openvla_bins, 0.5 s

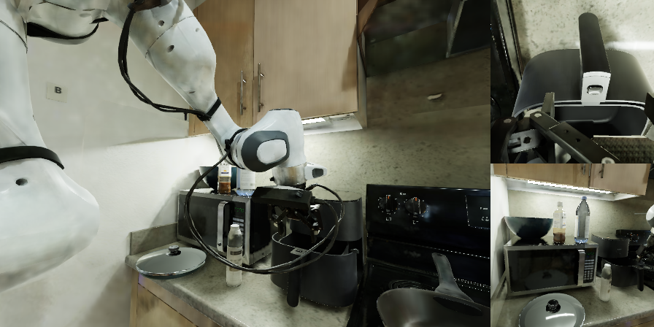R 143 204 542, 17 96 24, -82 0 57, 88. Camera 377, 2 -100 5

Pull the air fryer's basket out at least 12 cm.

128 128 128 128 128 128 254
